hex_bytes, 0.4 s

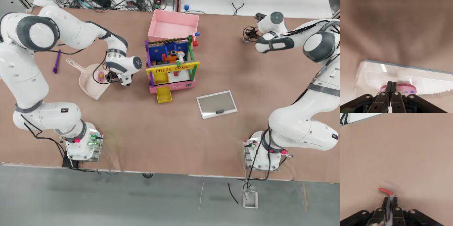R 594 1072 953, 3 90 43, 96 10 -27, 7. L -412 1063 619, -70 69 17, -23 1 -97, 0. Camera 1090, 1 95 32, 100 -1 0

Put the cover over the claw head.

82D7FC7828147FD802FFF7BE7F77AF8008008008BA
